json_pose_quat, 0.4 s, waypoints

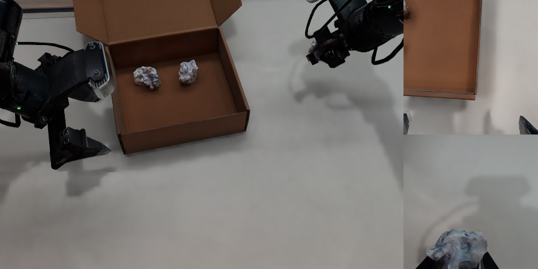R 557 -208 73, 43 26 -86, 50 -87 -2, 33. L 422 154 90, 12 -59 -80, -98 -22 1, 87. Camera 76 24 600, 53 -3 -85, -5 -100 0
{"right": {"position": [0.557, -0.208, 0.073], "rotation": [0.075, -0.933, -0.247, -0.251], "gripper": 0.033}, "left": {"position": [0.422, 0.154, 0.090], "rotation": [0.205, 0.741, -0.592, 0.244], "gripper": 0.087}}

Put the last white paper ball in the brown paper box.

{"right": {"position": [0.556, -0.201, 0.096], "rotation": [0.072, -0.933, -0.243, -0.256], "gripper": 0.026}, "left": {"position": [0.411, 0.160, 0.093], "rotation": [0.221, 0.719, -0.612, 0.245], "gripper": 0.088}}
